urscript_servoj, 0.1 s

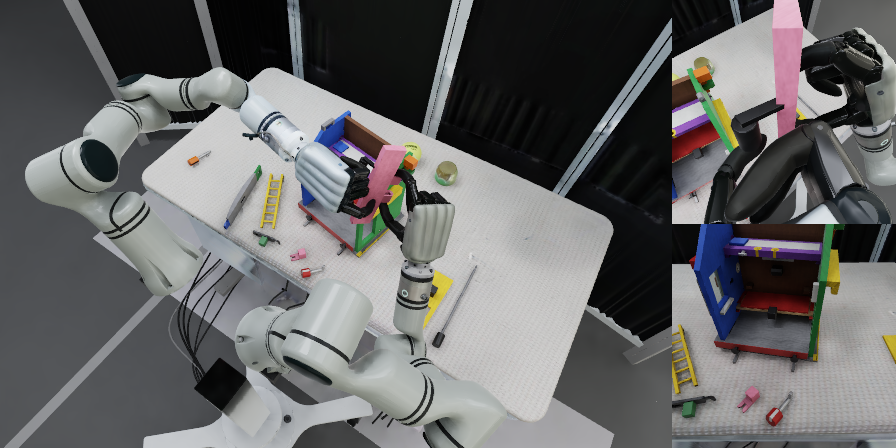R joints 10 -96 30 -91 -126 97 10, 304 -153 381, 19 98 9, 28 -14 95, 63, tips -20 86 122, -33 139 137, -29 87 77, -41 86 60, -60 81 54. L joints -54 -89 -78 -107 -135 38 -53, 276 -125 377, 48 -47 -74, -64 -76 7, 31, tips 17 93 114, 42 118 138, 36 84 80, 48 85 63, 64 81 53. Camera -136 -338 976, 46 31 -83, 57 -82 0
servoj([0.1684, -1.6796, 0.5179, -1.5859, -2.2063, 1.6859, 0.1809]) # right
rq_move(101) # right
set_thumb([-0.020, 0.086, 0.122]) # right
set_index([-0.033, 0.139, 0.137]) # right
set_middle([-0.029, 0.087, 0.077]) # right
set_ring([-0.041, 0.086, 0.060]) # right
set_little([-0.060, 0.081, 0.054]) # right
servoj([-0.9418, -1.5593, -1.3580, -1.8598, -2.3479, 0.6560, -0.9268]) # left
rq_move(178) # left
set_thumb([0.017, 0.093, 0.114]) # left
set_index([0.042, 0.118, 0.138]) # left
set_middle([0.036, 0.084, 0.080]) # left
set_ring([0.048, 0.085, 0.063]) # left
set_little([0.064, 0.081, 0.053]) # left

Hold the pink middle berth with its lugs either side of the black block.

rq_move(212) # right
set_index([-0.033, 0.138, 0.137]) # right
servoj([-0.9466, -1.5613, -1.3583, -1.8541, -2.3481, 0.6593, -0.9260]) # left
rq_move(189) # left
